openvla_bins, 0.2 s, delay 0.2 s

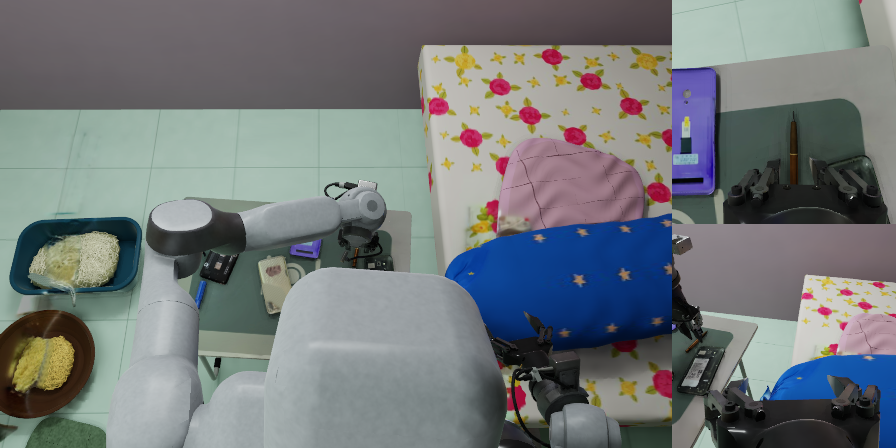R 332 187 1100, -16 -46 88, 98 -18 8, 88. L 53 63 1363, 2 30 95, 98 17 -7, 32. Camera 1274, 1 -44 -90

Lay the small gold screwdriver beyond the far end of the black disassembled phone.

128 128 128 128 128 128 255 128 130 130 128 128 128 93
